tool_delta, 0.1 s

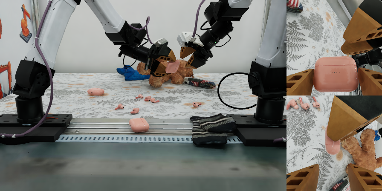R 156 129 928, -63 69 35, -28 -62 73, 39. L 99 148 928, 91 36 -23, 16 -78 -60, 60. Camera 263, 0 27 96, 100 0 0

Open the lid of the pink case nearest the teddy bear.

R500499500500500500501 L497499500499499499490
